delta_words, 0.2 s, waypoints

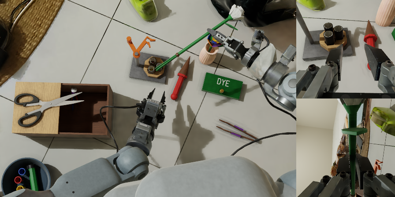R 183 1124 391, -76 19 62, 28 96 4, 9. L 36 1318 245, 28 51 81, 95 -2 -31, 32. Camera 1435, 0 99 17, 100 0 0

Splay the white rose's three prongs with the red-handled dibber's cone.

R right 0 tipaway 0 close 9 L right 44 down 31 away 28 tipaway 2 cw 2 open 1
